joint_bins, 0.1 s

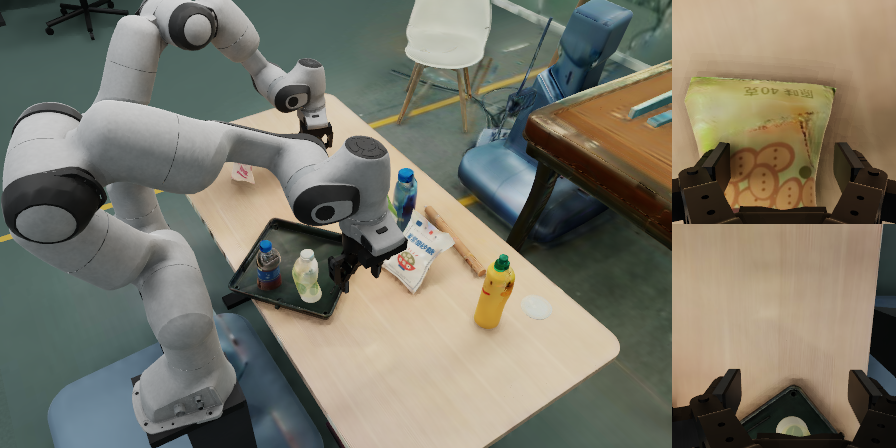R joints -4 -33 -10 -155 -6 122 32, 345 -334 270, 0 0 -100, -100 -8 0, 66. L joints 24 31 -12 -118 11 147 62, 570 367 39, -2 -1 -100, -98 22 2, 62. Camera -35 -959 1121, 33 64 -69, 88 -47 0

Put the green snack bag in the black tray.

128 128 128 128 128 128 128 197 125 127 130 126 127 129 117 187
